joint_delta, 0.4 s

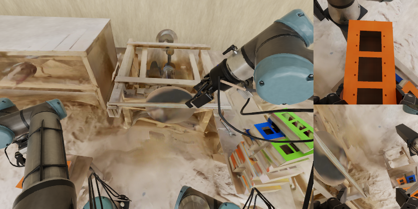R joints 69 -119 85 -59 -58 -86, 311 -74 531, 23 49 -84, -91 42 -1, 87. L joints 125 -102 114 -87 -91 -4, 186 538 214, -21 -16 -97, -64 77 1, 82. Camera -71 37 896, 68 2 -73, 4 -100 1

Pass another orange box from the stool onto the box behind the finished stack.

R509485507503504516501 L500500500500500500488
